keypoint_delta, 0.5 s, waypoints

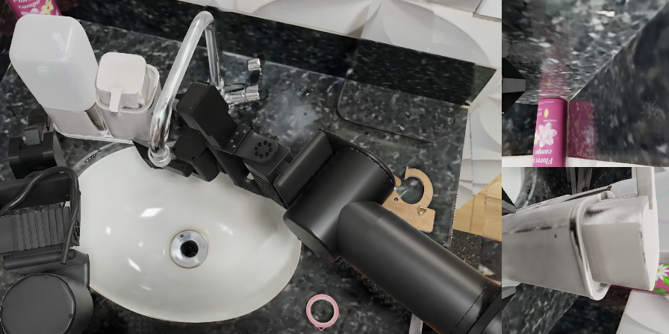R -134 721 344, -78 38 49, 53 -1 85, 71. L -294 714 351, -21 39 90, -1 -92 40, 0. Camera 750, 0 93 36, 100 0 0

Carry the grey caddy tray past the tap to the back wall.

R481489492515491525468493459 L513500498511500503510500503
